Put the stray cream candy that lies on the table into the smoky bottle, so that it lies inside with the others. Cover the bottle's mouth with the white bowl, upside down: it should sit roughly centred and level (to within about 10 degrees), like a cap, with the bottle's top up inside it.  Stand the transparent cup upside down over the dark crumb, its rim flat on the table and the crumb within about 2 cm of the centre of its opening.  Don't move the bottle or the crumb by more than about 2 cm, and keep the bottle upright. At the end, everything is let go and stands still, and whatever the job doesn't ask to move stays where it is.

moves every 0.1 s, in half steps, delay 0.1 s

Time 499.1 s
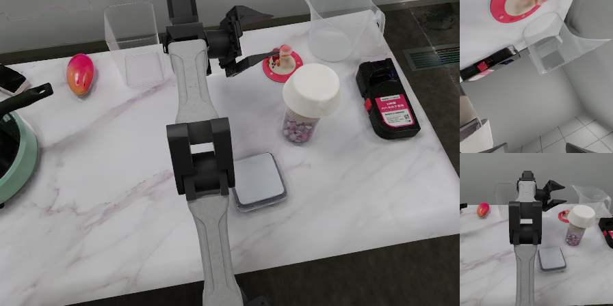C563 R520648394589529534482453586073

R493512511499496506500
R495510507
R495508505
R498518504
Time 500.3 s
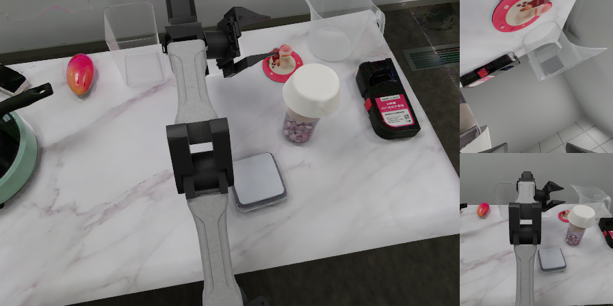C563 R519651395588531536482453586073

R502492498
R500494498
R500494498
R500494498
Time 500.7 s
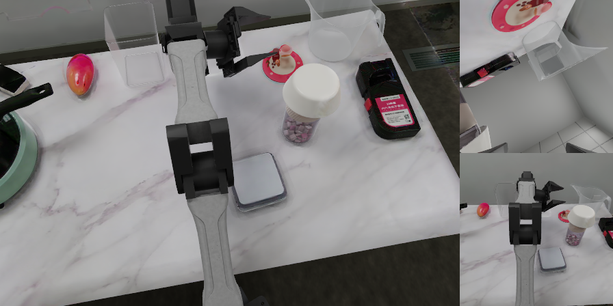C563 R519650395588531536482453586073

R500494498
R500494498
R500494498
R500494498
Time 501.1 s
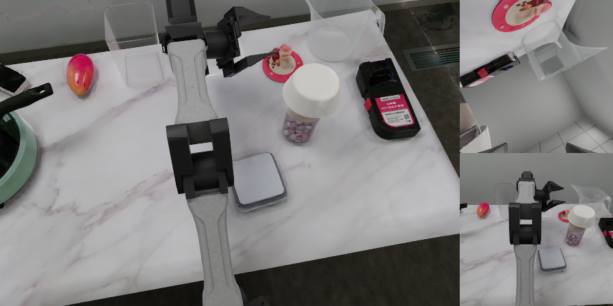C563 R519650395588531536482453586073

R500494498
R500494498
R500494498
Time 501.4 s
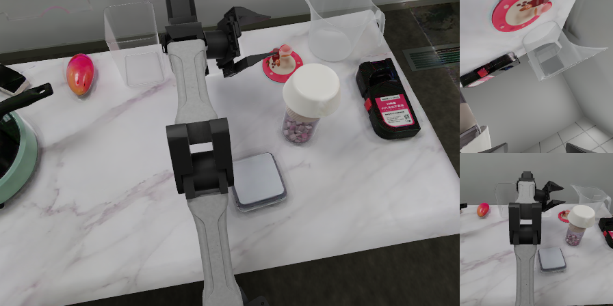C563 R519650395588531536482453586073

R500494498
R500494498
R500494498
R500494498
R500494498
R500494498
done
